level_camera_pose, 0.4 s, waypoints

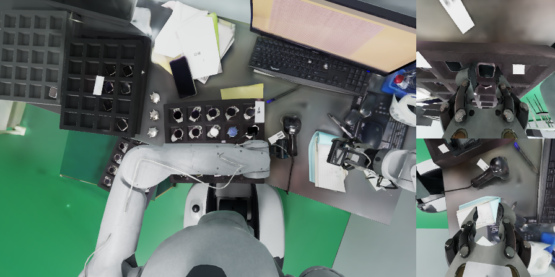R 281 845 -40, -55 82 17, 30 0 95, 42. L 26 958 -54, 0 100 5, 4 5 -100, 34. Camera 991, -15 99 -1, 99 15 0
R570711240445582517530500595042 L506740236500600505504505400034

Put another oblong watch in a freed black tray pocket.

L505741236500600505504505400029
